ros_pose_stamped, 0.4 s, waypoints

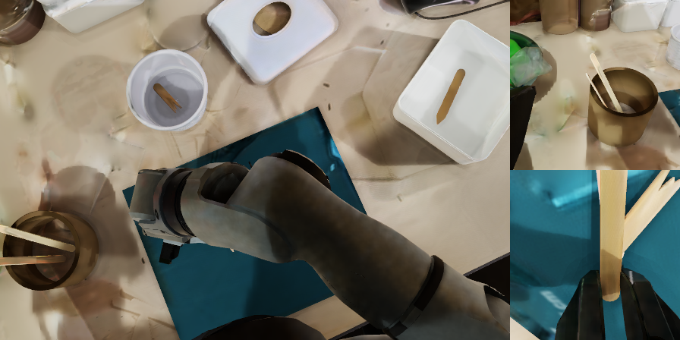R 220 51 16, -1 -1 -100, -79 61 0, 9. L 156 293 182, 92 -31 -25, -31 -95 3, 82. Camera 139 -50 856, 13 2 -99, -41 -91 -7
right_pose: {position: {x: 0.2201, y: 0.0512, z: 0.0159}, orientation: {x: 0.441, y: -0.897, z: 0.004, w: 0.006}}
right_gripper: {position: 0.0093}
left_pose: {position: {x: 0.1561, y: 0.2926, z: 0.1824}, orientation: {x: 0.781, y: -0.113, z: 0.604, w: 0.110}}
left_gripper: {position: 0.0818}

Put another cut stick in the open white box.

right_pose: {position: {x: 0.2207, y: 0.0522, z: 0.0683}, orientation: {x: 0.441, y: -0.897, z: 0.002, w: 0.005}}
right_gripper: {position: 0.0000}
